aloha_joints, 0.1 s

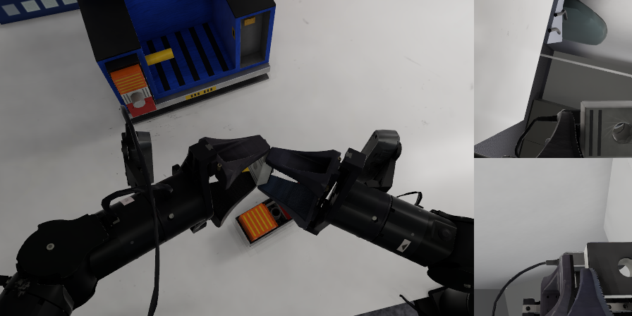R joints 54 67 -27 8 -36 101, 223 -11 274, 63 77 1, -23 20 -95, 46. L joints -27 69 -45 -90 40 5, 237 15 277, 34 -90 -27, 24 -20 95, 61. Camera 91 66 683, 36 -9 -93, -24 -97 0
[-0.478, 1.209, -0.780, -1.575, 0.690, 0.085, 0.61, 0.947, 1.174, -0.477, 0.134, -0.630, 1.759, 0.46]

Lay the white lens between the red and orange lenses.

[-0.476, 1.212, -0.780, -1.580, 0.691, 0.093, 0.34, 0.947, 1.174, -0.477, 0.134, -0.630, 1.759, 0.35]
